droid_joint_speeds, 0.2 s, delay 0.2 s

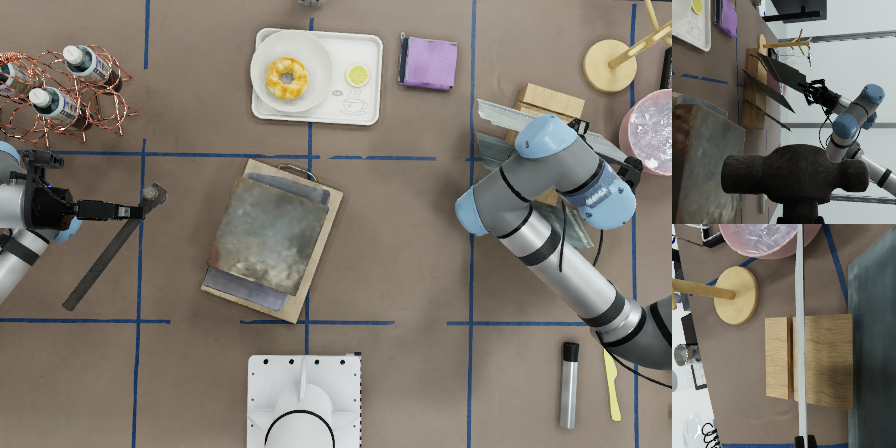R joints 59 -57 97 -267 261 -26, 594 -509 246, 50 -13 -86, -82 24 -51, 5. L joints -57 -110 -77 -227 -134 -130, 442 288 335, -4 -98 -17, -3 -17 98, 22. Camera 379 -41 1300, 4 -3 -100, 0 -100 2

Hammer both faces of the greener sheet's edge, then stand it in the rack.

[0.00, 0.00, 0.01, 0.00, 0.00, 0.00, 1.00, 0.00, 0.00, 0.00, 0.00, 0.00, 0.00, 1.00]
